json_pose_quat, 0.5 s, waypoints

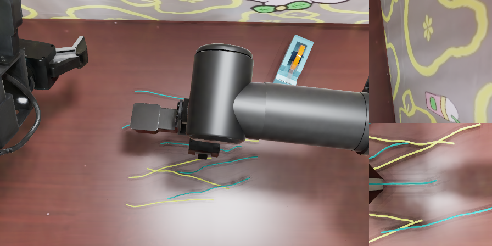R 322 -37 29, 0 0 -100, 100 -10 0, 2. L 462 223 218, 81 -12 -58, -15 -99 0, 107. Camera 135 3 842, 27 0 -96, 2 -100 1
{"right": {"position": [0.322, -0.037, 0.029], "rotation": [0.000, -0.741, -0.672, -0.002], "gripper": 0.002}, "left": {"position": [0.462, 0.223, 0.218], "rotation": [0.034, 0.886, -0.066, 0.458], "gripper": 0.107}}

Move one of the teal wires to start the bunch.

{"right": {"position": [0.322, -0.037, 0.017], "rotation": [0.000, -0.741, -0.672, -0.001], "gripper": 0.000}}
